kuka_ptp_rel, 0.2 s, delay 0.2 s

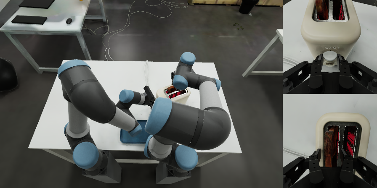R joints -199 -92 122 -124 -86 45, 465 -251 192, 8 4 -100, -89 -45 -9, 44. L joints -235 -70 141 -205 -97 7, 379 -116 125, 29 -64 -71, -91 -41 1, 31. Camera -160 -27 1065, 54 1 -84, 2 -100 0

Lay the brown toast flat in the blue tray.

R: GRIP(13.8)
L: PTP_REL {A1 0.24, A2 -1.48, A3 0.63, A4 0.84, A5 -0.16, A6 0.17}
L: GRIP(47.7)
